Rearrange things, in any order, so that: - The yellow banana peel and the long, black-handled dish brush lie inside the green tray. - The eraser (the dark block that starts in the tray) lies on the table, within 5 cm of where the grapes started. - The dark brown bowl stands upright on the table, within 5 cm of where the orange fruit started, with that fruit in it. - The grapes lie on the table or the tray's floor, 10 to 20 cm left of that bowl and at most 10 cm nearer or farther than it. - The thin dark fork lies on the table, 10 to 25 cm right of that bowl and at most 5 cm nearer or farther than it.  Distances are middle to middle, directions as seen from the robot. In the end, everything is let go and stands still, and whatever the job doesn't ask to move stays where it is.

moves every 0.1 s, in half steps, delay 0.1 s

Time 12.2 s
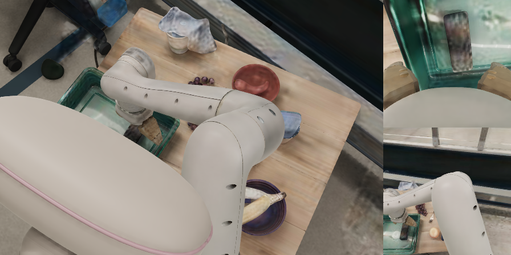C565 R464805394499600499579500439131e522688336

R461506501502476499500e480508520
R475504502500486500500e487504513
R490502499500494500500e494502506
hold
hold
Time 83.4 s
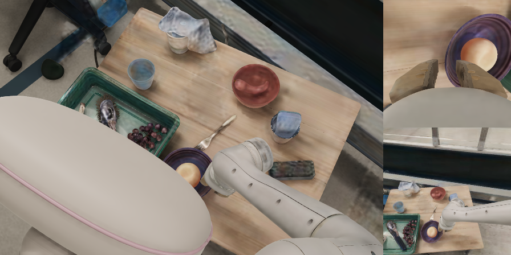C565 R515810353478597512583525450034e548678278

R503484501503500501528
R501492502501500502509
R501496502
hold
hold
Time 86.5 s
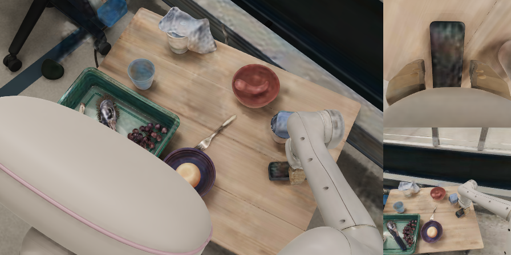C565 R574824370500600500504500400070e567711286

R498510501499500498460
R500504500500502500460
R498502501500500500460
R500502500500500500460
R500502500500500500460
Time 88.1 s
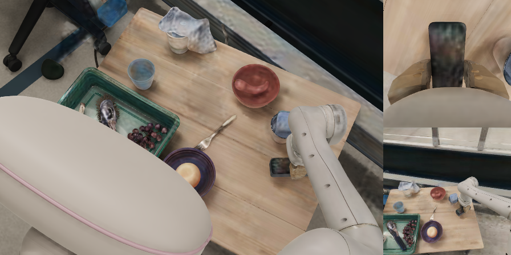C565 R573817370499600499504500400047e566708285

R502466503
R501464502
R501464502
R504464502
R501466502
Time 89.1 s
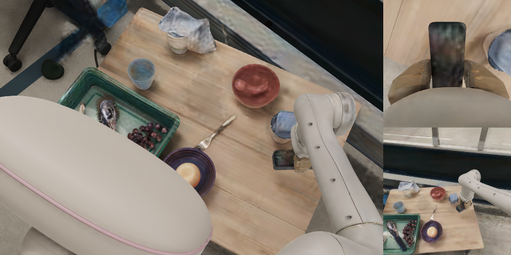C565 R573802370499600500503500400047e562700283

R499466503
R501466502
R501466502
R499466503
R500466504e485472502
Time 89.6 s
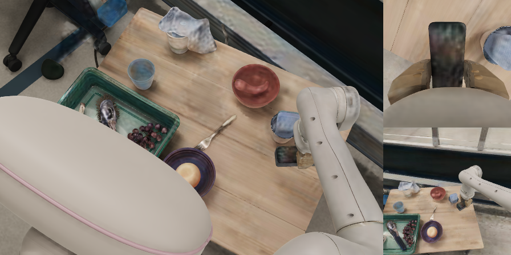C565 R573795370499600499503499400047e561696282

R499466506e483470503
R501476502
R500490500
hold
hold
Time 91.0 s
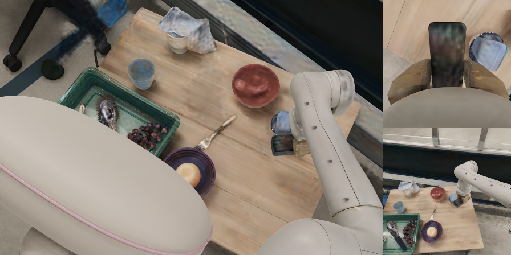C565 R567790380501600500511500401047e556694292

R290538699499452503490e436558694
R267542685499454503490e413562692
R270544649499458503490e401558666
R306538605498466501490e408548629
R375526560500480500490e438532577
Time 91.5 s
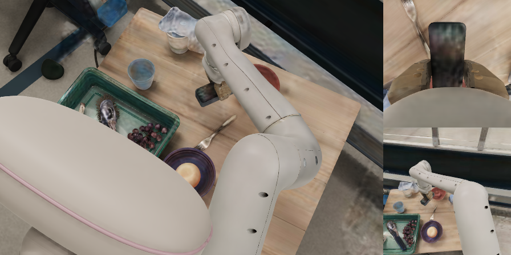C565 R516799423500600500547500412047e540707333

R448514523500492500490e474516530
R493506504
hold
hold
hold
hold
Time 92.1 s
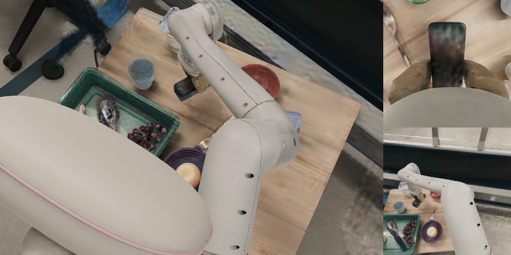C565 R505801428500600500553500415047e533710341

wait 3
R500510500
R500522500
R500528500
R499530498e493494507
R499528498e491490508
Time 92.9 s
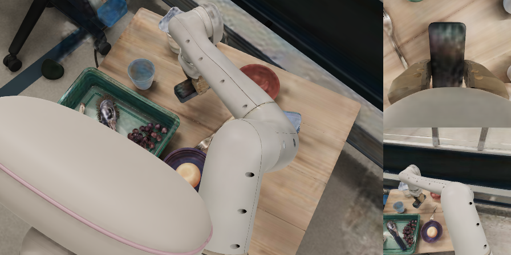C565 R505806429500600500553500415047e533712342

R502524499
R498522501
R499528498
R497530499
R499530498
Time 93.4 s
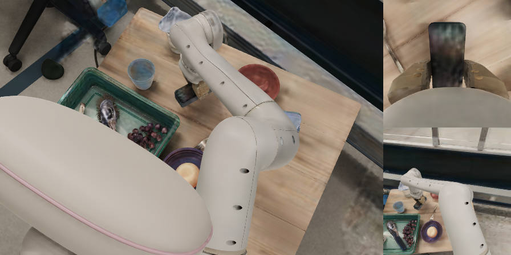C565 R505812429500600500553500415047e532713344

R499528498e494500509
R499528498e491498508
R499526498
R497528499
R496530498
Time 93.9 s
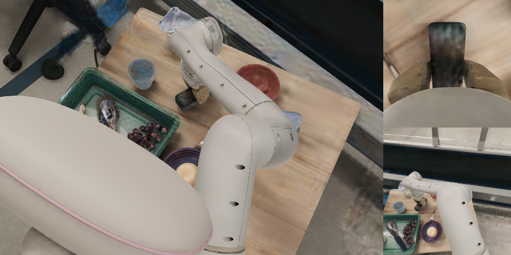C565 R505819429500600500553500415047e532714345

R496528498
R497518499
R499514498
R498514501
R497514499
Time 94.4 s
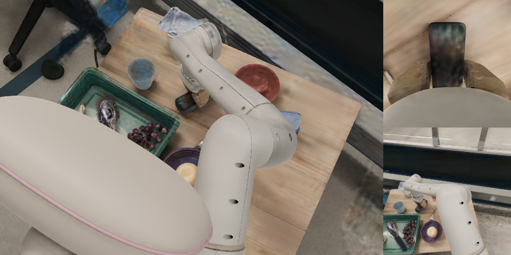C565 R505824428500600500553500415047e532717346

R497510499
R498504501500500500518
R498504501500500500518
R498502501500500500514
hold
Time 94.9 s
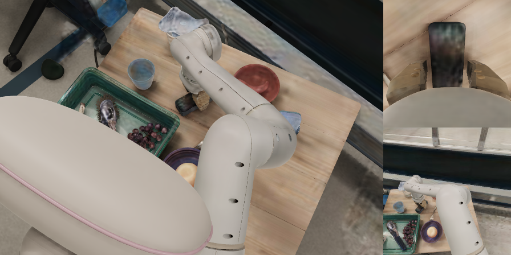C565 R505825428500600500553500415063e532718347

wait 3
R499494498
R499488498
R500478500
R500472500
R500470500
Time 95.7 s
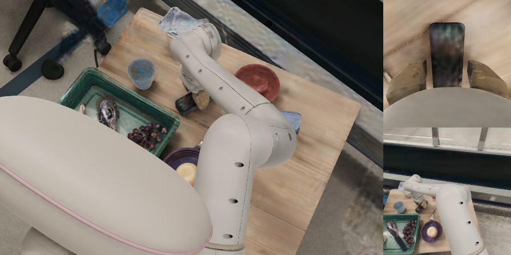C565 R505823428500600500553500415063e531716346

R500468500
R500468500500500500479
R501468502500500500479
R501480502500500500489
R501490502
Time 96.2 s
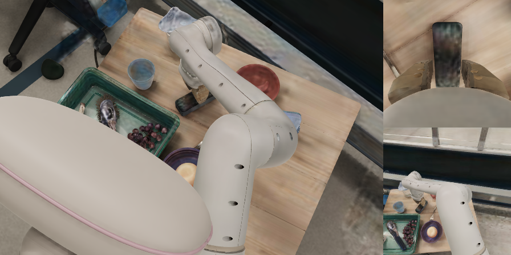C565 R505817428500600499552499415043e531713345

R500496500
R498496501
R498496501
R500496500
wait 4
R512502485500496500500e515496486
R538510448500486500500e543488456
R570516404500476500500e572480419
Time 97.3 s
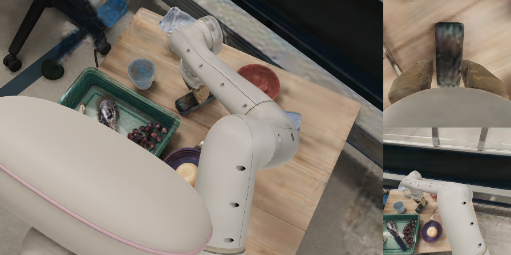C565 R506817426500600499556499417042e533712342

R584516381500470500500e583476398
R571510387500472500500e572478400
R544506420500482500500e547484428
R518502465501494502500e519492467
R503500493
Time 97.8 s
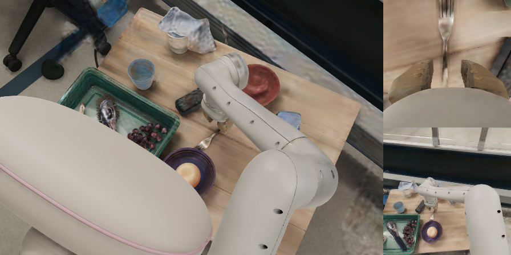C565 R521820403500600499572499431042e548708324

hold
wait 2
R500512500
R502524499
R502534496
R501536497
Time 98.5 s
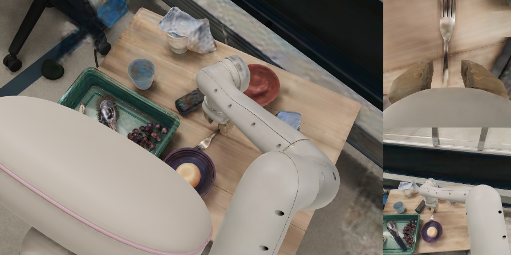C565 R522822403500600500572501431042e549709323

R501528497499502498500
R499522498
R499516498
R501514497
R501510497500502500460
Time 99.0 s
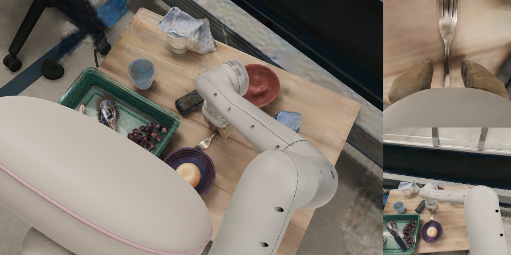C565 R522827403500600500572500431042e549711325

R499508498500502500460
R499506498498500501474
R501506497498500501494
R501506497500500500494
R501506497500500500494
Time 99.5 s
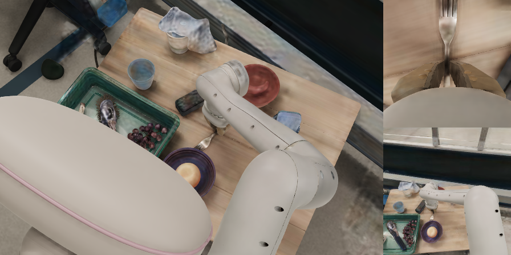C565 R522827403500600500572500430007e549711325

R501498497
R501492497
R499482498
R500474500
R502468503
R502468503
R502466503
R500466504
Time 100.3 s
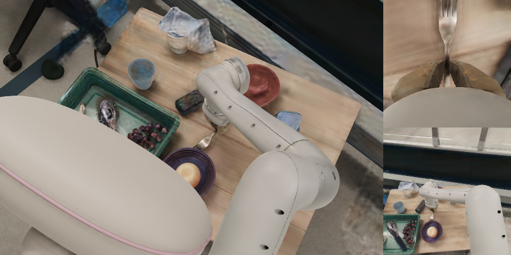C565 R522822402500600499572500430007e549709323

R500466504
R500468504
R502468503
R502466503
R502466503
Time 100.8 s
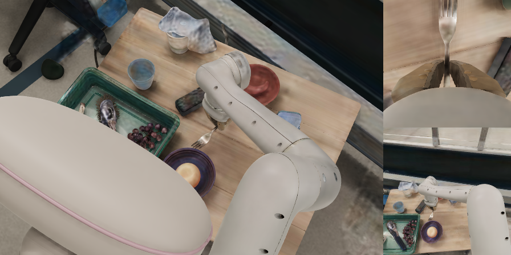C565 R522816402500600499572500430007e548706322

R500466504
R500468504
R500466504
R502476503
R502486503
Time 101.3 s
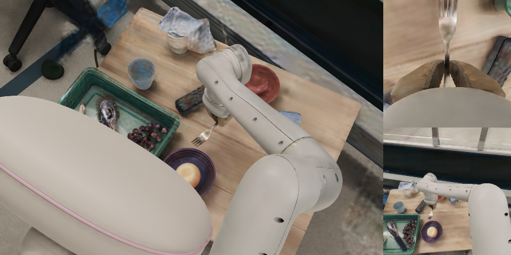C565 R522810402500600499572500430007e548703320

R501494502
R501494502
R499494503
R501494502
R501496502
hold
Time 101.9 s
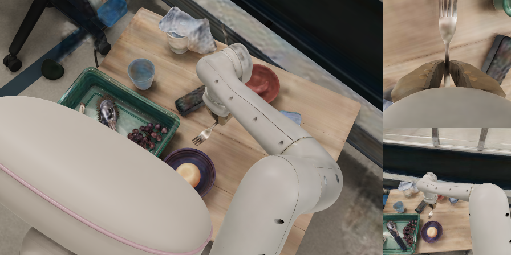C565 R522809402500600500572500430007e548702319

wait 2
R504498491500498500494e502494492
R510496463502492499494e509478469
R521498425503484501494e515458434
R533498387503480501494e517442404
R543500357501480497494e515432384
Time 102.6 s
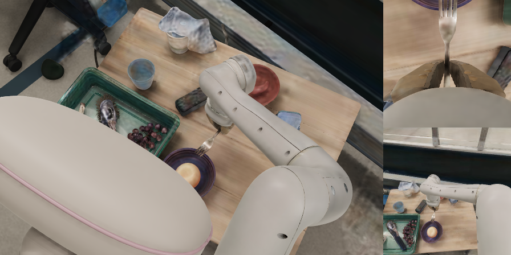C565 R523808392499600502578502437007e549696310

R544504337500480496494e507430375
R541510332499482498494e498434376
R535512341496486498494e489442389
R528510369496490498494e485456412
R516506417497494499494e489474445
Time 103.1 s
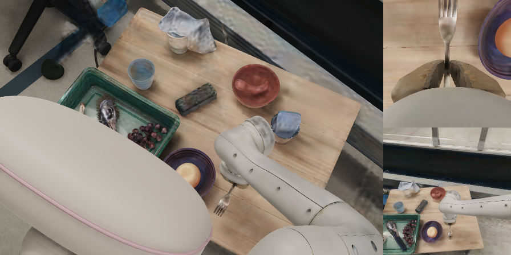C565 R532810353499600501587501451007e550681283

R511502465e495490477
R502502492
hold
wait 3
R500512500
R500524500
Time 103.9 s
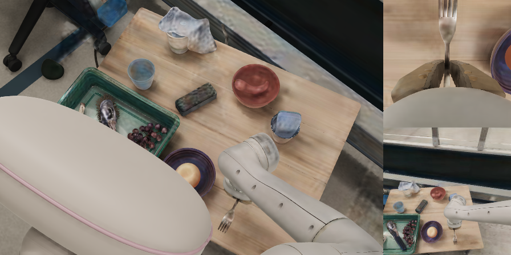C565 R533811345500600500588500453007e549678277

R499532498
R498532497
R497532499
R497532499
R496532498
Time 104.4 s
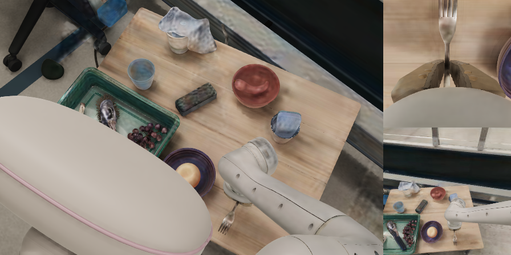C565 R534817346500600500588500453007e551681280

R498530497
R499522498
R497520499
R497522499
R496522498
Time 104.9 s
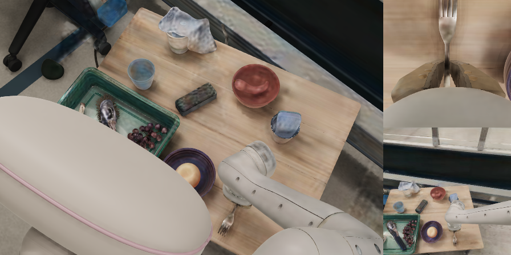C565 R534823346500600500588500453007e553684283

R498520497
R497518499
R497512499
R497510499
R499510498
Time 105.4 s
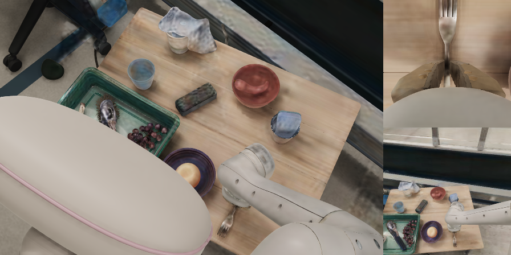C565 R534826346500600500588500453007e554686285

R499508498500500500518
R497504499500500500518
R497504499500500500512
R497504499
hold
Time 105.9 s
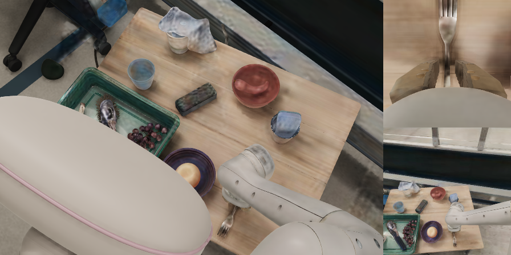C565 R534827345500600500588500453024e554686285

hold
R500496500
R500488500
R500480500
R503476501
R503476501
R503474501
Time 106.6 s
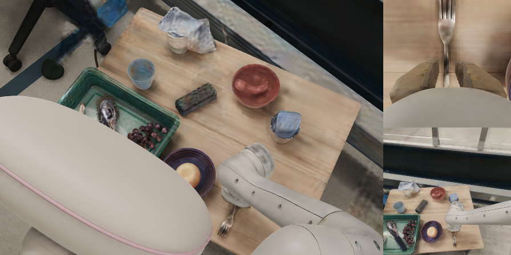C565 R533824345500600500588500453024e553685284

R502482503
R504492502
R501496502
R501496502
R503498501
R503498501
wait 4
R510486496e498494489
R532452487499502498500e488474455
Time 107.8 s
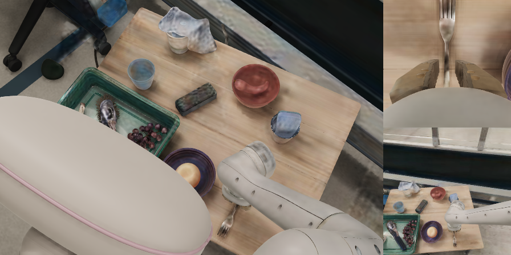C565 R534821345500600500588500453024e551682280

R559408470e476454416
R573372454501504497500e457438383
R574352437502506496500e440432368
R560346429e426434367
R542358428502502499500e421444382
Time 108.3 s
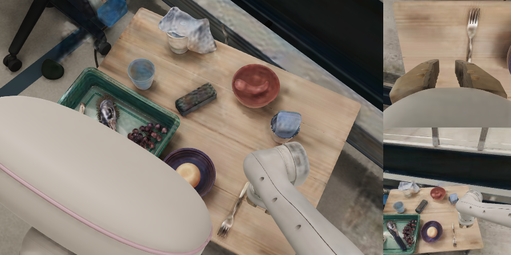C565 R547794333501600498588499452024e543671259

R524384440503500501500e431458409
R512428462e452474443
R507472484e479490478
R501496497
hold
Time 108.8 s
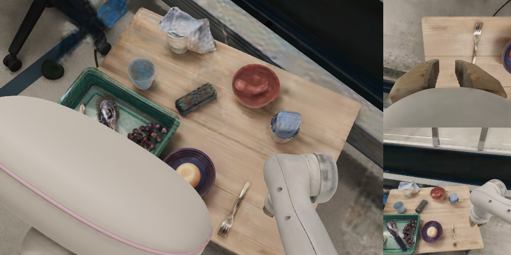C565 R552773323500600500588499452024e530662241

hold
hold
hold
hold
hold
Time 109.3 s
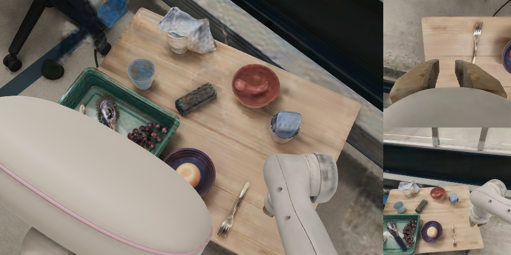C565 R552773323500600500588500452024e530662241

hold
hold
hold
hold
hold
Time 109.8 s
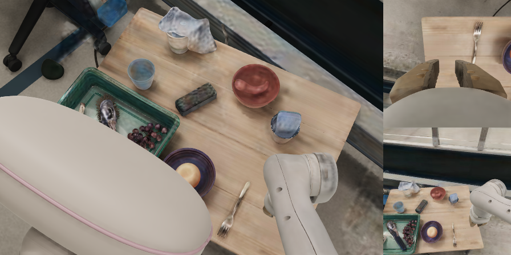C565 R552773323500600500588500452024e530662241

hold
hold
hold
hold
hold
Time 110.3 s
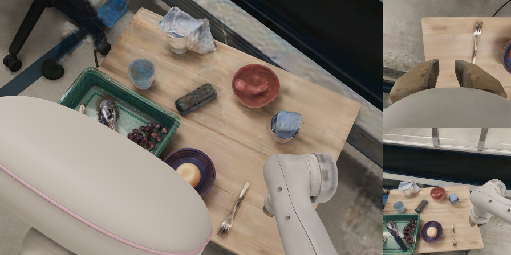C565 R552773323500600500588500452024e530662241

done
